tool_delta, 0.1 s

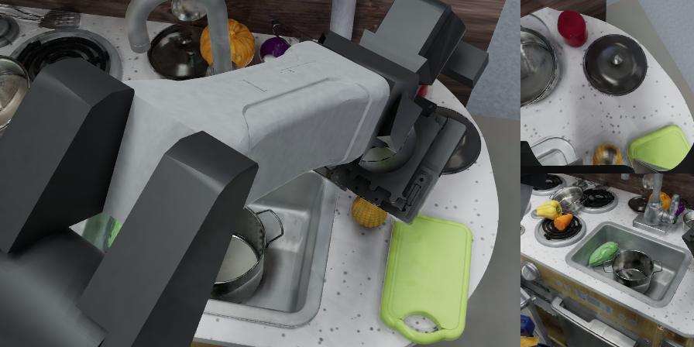R 109 585 369, 29 87 39, 81 -1 -59, 57. Camera 683, 0 83 56, 100 0 0

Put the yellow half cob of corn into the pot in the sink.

R500500500500500500499
